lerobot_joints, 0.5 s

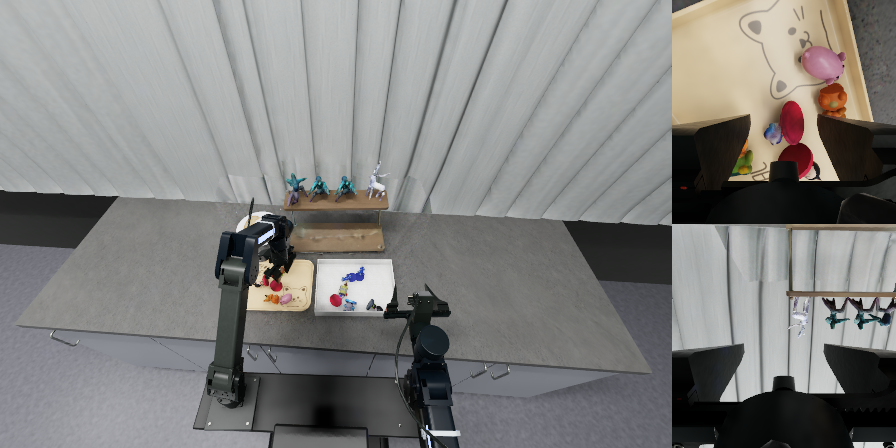R joints 1 4 3 -3 -1 0, 244 -236 276, 100 3 -6, -3 100 -1, 84. L joints -10 136 102 -68 0 -76, 385 180 74, -25 2 -97, -89 38 24, 56. Camera -107 -34 987, 63 2 -77, 2 -100 0
{"right_j1.pos": 1.4, "right_j2.pos": 4.3, "right_j3.pos": 2.9, "right_j4.pos": -2.8, "right_j5.pos": -1.3, "right_j6.pos": 0.0, "right_grip.pos": 100, "left_j1.pos": -10.2, "left_j2.pos": 136.3, "left_j3.pos": 102.2, "left_j4.pos": -67.5, "left_j5.pos": 0.5, "left_j6.pos": -76.2, "left_grip.pos": 67}

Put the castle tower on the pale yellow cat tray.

{"right_j1.pos": 1.4, "right_j2.pos": 4.3, "right_j3.pos": 2.9, "right_j4.pos": -2.8, "right_j5.pos": -1.3, "right_j6.pos": 0.0, "right_grip.pos": 100, "left_j1.pos": -18.8, "left_j2.pos": 134.3, "left_j3.pos": 100.0, "left_j4.pos": -63.6, "left_j5.pos": -0.3, "left_j6.pos": -66.5, "left_grip.pos": 69}
